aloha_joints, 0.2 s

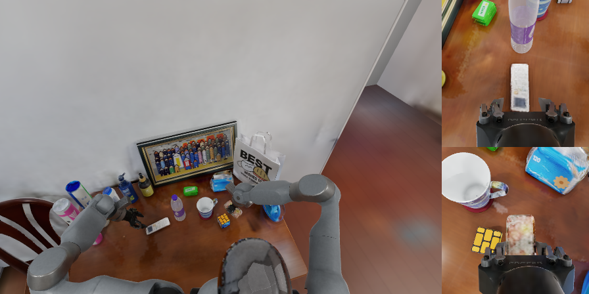R joints 35 81 -102 85 130 -34 23, 533 12 90, 25 14 -96, 68 -73 7, 55. L joints 120 9 -55 -80 -43 11 56, 439 484 123, 21 -35 -91, -87 -50 -1, 65. Camera -106 50 1297, 68 2 -73, 2 -100 -2
[2.092, 0.152, -0.956, -1.392, -0.754, 0.192, 0.976, 0.64, 0.612, 1.407, -1.782, 1.489, 2.274, -0.599, 0.396, 0.54]

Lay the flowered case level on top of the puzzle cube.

[2.092, 0.152, -0.956, -1.392, -0.754, 0.192, 0.976, 0.65, 0.611, 1.446, -1.742, 1.533, 2.423, -0.545, 0.541, 0.43]
